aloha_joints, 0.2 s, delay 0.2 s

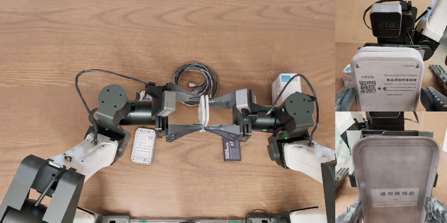R joints 9 91 24 69 -79 3, 251 -45 204, 5 100 0, 100 -5 -1, 59. L joints -21 90 31 60 69 -3, 252 -13 225, 0 -100 -1, -100 0 3, 59. Camera 26 38 890, 33 2 -95, 0 -100 -2
[-0.367, 1.565, 0.540, 1.046, 1.207, -0.053, 0.62, 0.164, 1.580, 0.413, 1.210, -1.375, 0.055, 0.61]

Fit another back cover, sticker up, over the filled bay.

[-0.359, 1.558, 0.535, 1.041, 1.218, -0.050, 0.54, 0.148, 1.582, 0.400, 1.236, -1.401, 0.069, 0.54]
